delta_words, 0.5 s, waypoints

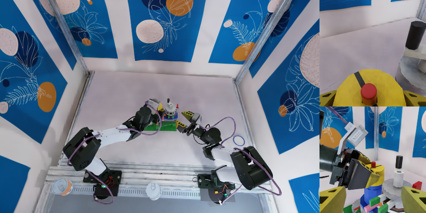R 131 769 428, -80 -18 58, 58 0 81, 55. L 5 809 519, 47 33 82, 87 -1 -49, 57. Camera 991, 2 84 55, 100 -3 0

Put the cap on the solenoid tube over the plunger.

R open 1 L left 1 down 16 away 1 tipaway 0 close 11
